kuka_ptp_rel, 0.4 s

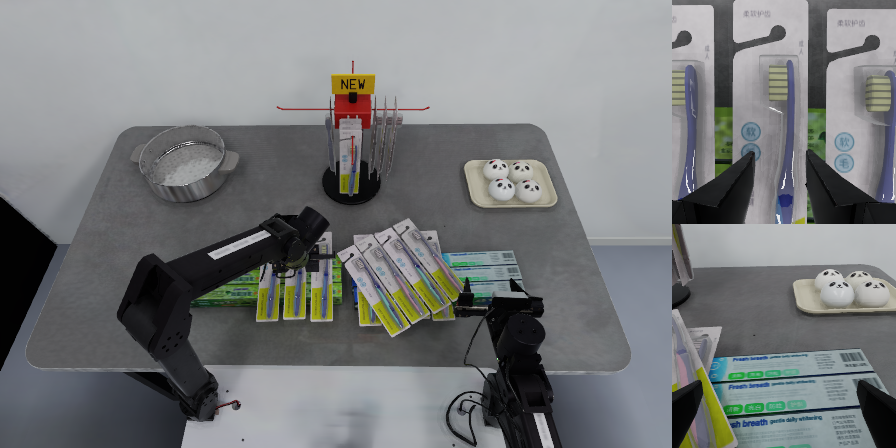R joints 3 2 0 -12 3 2, 239 -304 112, 97 -2 -26, -2 -100 -3, 92. L joints -37 96 66 -44 -14 -38, 305 120 68, 34 3 -94, 5 -100 -1, 30. Camera -153 3 918, 56 3 -83, 2 -100 -2

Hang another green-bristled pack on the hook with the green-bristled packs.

L: PTP_REL {A1 0.18, A2 0.43, A3 -0.41, A4 0.85, A5 0.03, A6 0.13}
L: GRIP(25.3)
